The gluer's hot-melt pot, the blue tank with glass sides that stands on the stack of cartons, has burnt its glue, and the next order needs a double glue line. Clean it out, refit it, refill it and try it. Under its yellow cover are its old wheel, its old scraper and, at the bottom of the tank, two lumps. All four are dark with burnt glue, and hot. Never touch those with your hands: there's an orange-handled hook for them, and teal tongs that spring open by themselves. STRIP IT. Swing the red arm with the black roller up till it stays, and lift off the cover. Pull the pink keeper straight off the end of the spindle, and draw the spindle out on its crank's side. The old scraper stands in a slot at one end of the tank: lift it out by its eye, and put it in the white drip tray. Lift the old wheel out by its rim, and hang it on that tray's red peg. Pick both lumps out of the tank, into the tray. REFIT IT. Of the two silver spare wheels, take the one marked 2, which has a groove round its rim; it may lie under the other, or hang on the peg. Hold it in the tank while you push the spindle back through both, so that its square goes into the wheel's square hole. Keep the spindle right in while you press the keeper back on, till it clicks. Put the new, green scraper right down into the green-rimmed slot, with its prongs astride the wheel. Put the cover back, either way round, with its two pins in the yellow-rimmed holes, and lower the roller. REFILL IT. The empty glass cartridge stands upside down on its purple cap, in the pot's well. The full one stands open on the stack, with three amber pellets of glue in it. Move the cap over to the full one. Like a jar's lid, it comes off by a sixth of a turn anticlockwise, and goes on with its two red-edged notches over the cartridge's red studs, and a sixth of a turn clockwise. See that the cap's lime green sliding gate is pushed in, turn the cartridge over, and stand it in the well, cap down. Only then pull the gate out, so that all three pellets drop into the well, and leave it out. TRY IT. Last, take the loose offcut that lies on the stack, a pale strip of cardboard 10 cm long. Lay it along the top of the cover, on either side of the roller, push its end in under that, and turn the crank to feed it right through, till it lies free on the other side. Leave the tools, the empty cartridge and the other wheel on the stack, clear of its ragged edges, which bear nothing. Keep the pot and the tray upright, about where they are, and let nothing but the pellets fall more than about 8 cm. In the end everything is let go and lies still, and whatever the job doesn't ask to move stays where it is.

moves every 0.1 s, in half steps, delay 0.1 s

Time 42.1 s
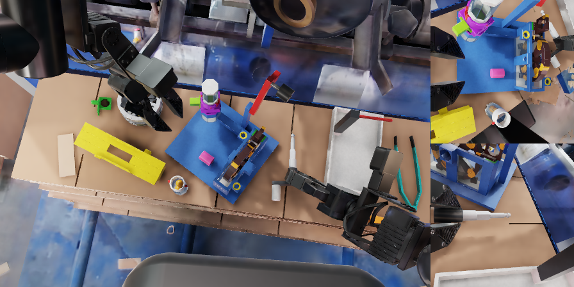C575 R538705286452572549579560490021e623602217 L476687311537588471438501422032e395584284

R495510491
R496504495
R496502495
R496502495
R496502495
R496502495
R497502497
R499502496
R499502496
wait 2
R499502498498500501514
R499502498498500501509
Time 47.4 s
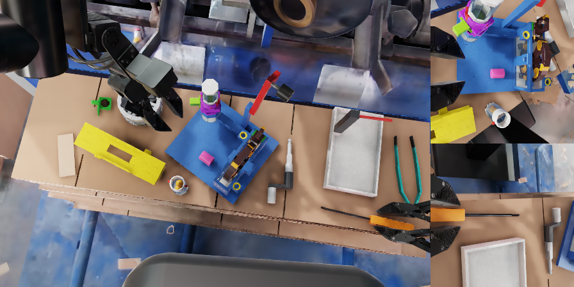C575 R586708261444582514525500597028e627588200 L476687311537588471438501421032e395584284

R501502498499500498480
R498498501500500500485
R500498500500500500491
R500478500500500500490
R500458500500500500490
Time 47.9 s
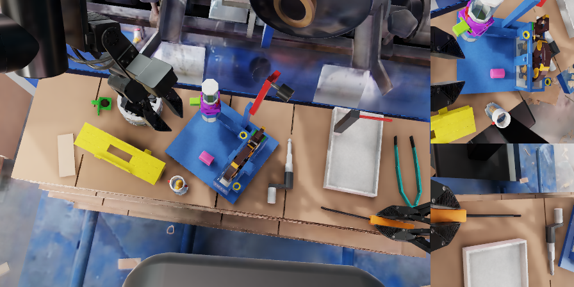C575 R586706260445582513525501597019e627587197 L476687311537588471438501421032e395584284

R493434510500502500490
R485422515502504501490
R445436541505518505490
R410460557504530505490
R382470560504530505490
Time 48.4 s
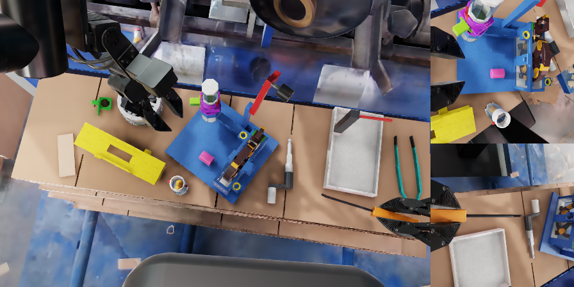C575 R574693269447581524541500591019e626583193 L476687311537588471438501421032e395584284

R381478563504532505490
R391482554504526507490
R405484546502522506490
R434490531501516504490
R452490522503508503490
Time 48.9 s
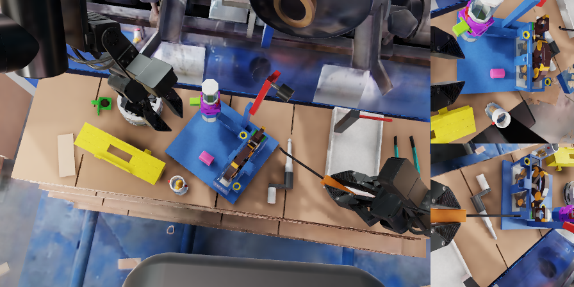C575 R552689281450578538561500579019e627586201 L476687311537588471438501421032e395584284

R480496510
R490498501
hold
hold
R488500508
R477502515
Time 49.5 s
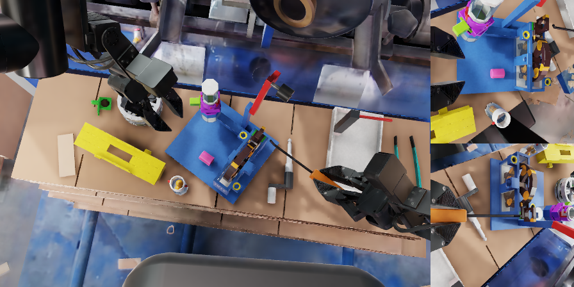C575 R548689282451578539562501578019e627588206 L476687311537588471438501421032e395584284

R471496521
R473494522
R472488525
R474486524
R482476518
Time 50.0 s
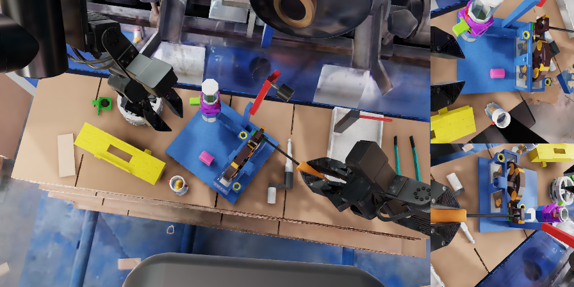C575 R542688287451578538562501578019e626590211 L476687311537588471438501421032e395584284

R488470510499498498490
R495460505
R498452507499498496490
R510458506499496496490
R517464508501494496490
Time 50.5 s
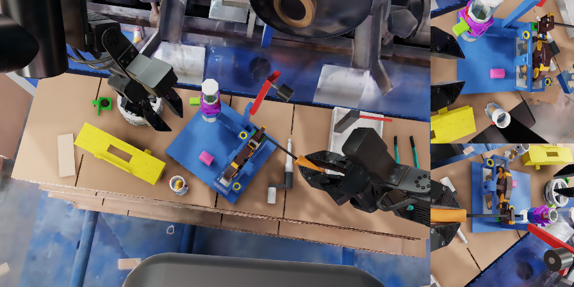C575 R541679287451580536560501580019e627587211 L476687311537588471438501421032e395584284

R549472505498492492490
R570468505497486490490
R593468511496484487490
R599468511496482487490
R601478513498482486490
